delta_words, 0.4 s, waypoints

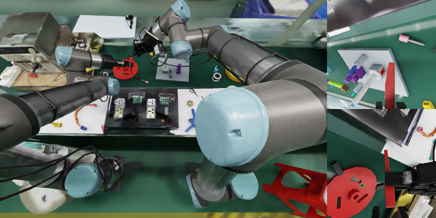R -144 501 528, -70 71 7, -66 -61 -44, 24. L -190 555 501, 66 62 43, -75 49 45, 18. Camera 753, 0 93 38, 100 0 0

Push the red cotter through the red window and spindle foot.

R left 36 down 35 near 4 tipaway 2 ccw 2 tipright 2 close 1 L right 0 close 18
